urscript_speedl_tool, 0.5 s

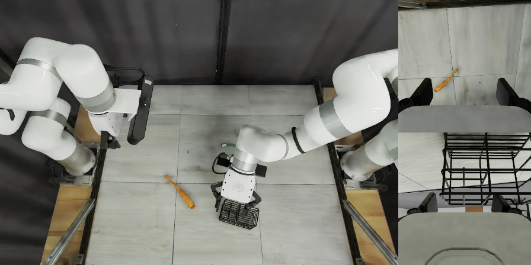R 103 880 127, -21 65 -73, 96 0 -27, 80. L -227 654 318, -2 100 0, 7 0 100, 89. Camera 981, 0 90 43, 100 0 0

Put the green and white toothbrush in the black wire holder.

speedl(in_tool([0.011, -0.002, -0.119, -0.04, 0.04, -0.09]), a=5) # right
rq_move(141) # right
speedl(in_tool([0.000, 0.000, 0.000, 0.00, 0.00, 0.00]), a=5) # left
rq_move(0) # left
